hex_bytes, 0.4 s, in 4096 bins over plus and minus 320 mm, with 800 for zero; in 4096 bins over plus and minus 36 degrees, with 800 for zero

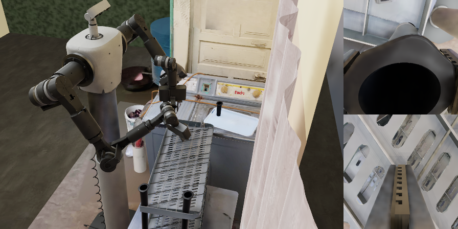R 61 1182 1501, 32 90 29, 70 -1 -71, 0. L 4 1092 1652, 0 100 1, -100 0 -7, 47. Camera 1715, 0 56 83, 100 0 0

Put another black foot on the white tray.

800800800800800800FFF8048007967FB7FB801F78
